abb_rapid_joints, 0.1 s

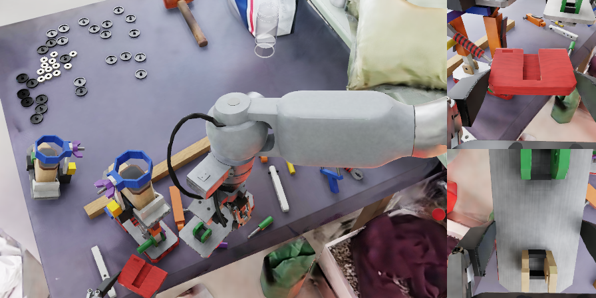R joints 24 51 -69 93 8 -27 -72, 474 -108 166, 1 10 -99, 90 43 5, 76. L joints 69 -33 -1 -114 -35 1 14, 416 89 161, 58 -74 -33, -79 -61 -1, 80. Camera 107 52 1030, 50 -23 -84, -42 -91 0
T_ROB_R: MoveAbsJ [24.2,51.5,-69.0,92.6,7.6,-26.6,-71.6], vmax, fine, tool0;
T_ROB_R: g_MoveTo 76.0;
T_ROB_L: MoveAbsJ [69.5,-32.9,-0.7,-114.0,-35.4,1.1,14.4], vmax, fine, tool0;
T_ROB_L: g_MoveTo 79.7;

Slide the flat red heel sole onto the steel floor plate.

T_ROB_R: MoveAbsJ [25.6,52.6,-69.1,93.5,8.3,-27.3,-73.1], vmax, fine, tool0;
T_ROB_R: g_MoveTo 61.9;
T_ROB_L: MoveAbsJ [69.3,-31.8,-0.6,-115.7,-35.6,1.6,15.6], vmax, fine, tool0;
T_ROB_L: g_MoveTo 65.7;
